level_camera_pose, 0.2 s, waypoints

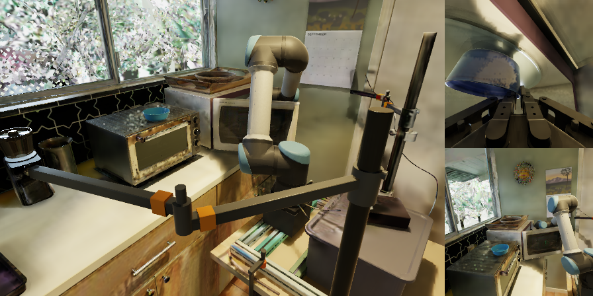R 40 511 1499, -79 62 -2, 12 11 -99, 6. Camera 642, 0 42 91, 100 0 0
R510628625421562498512511401006

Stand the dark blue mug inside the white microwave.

R508629625421562499510511401000
